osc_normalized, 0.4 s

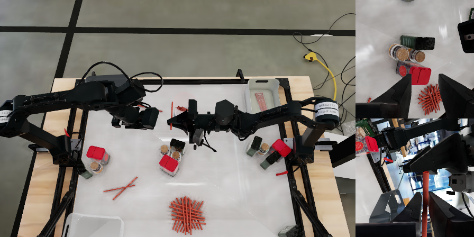R 66 41 226, 3 100 -5, 24 4 97, 5. L 51 120 216, -8 -52 -85, -22 -82 53, 25. Camera -305 13 1049, 42 0 -91, 0 -100 -1

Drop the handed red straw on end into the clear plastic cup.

[0.158, -0.078, -0.020, -0.029, 0.353, -0.040, 1.00, -0.191, 0.181, -0.195, 0.135, -0.107, -0.330, 0.35]
